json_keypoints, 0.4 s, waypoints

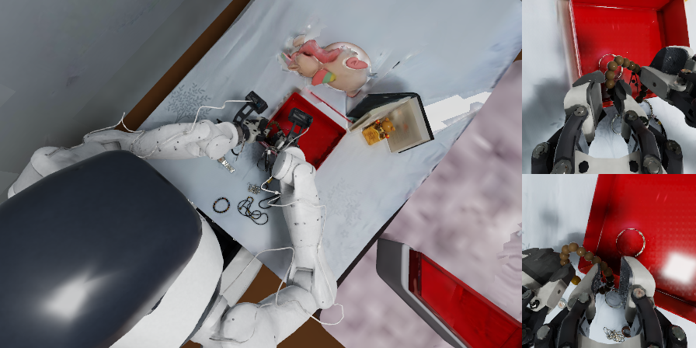R 474 -9 131, 46 43 -78, 30 -90 -33, 22. L 455 51 135, 68 -30 -67, -11 -95 31, 10. Camera 226 -116 1102, 10 8 -99, 64 -77 0
{"right": {"points": [418.7, -61.4, 224.6, 467.5, 9.2, 138.2, 479.8, -28.1, 124.7]}, "left": {"points": [373.3, 86.3, 215.5, 453.2, 36.4, 139.6, 456.5, 65.1, 130.3]}}

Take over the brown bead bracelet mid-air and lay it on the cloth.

{"right": {"points": [393.0, -119.1, 244.6, 444.4, -53.0, 156.1, 457.2, -91.2, 144.9]}, "left": {"points": [376.9, 89.5, 216.1, 457.8, 45.0, 138.8, 459.9, 63.9, 132.7]}}
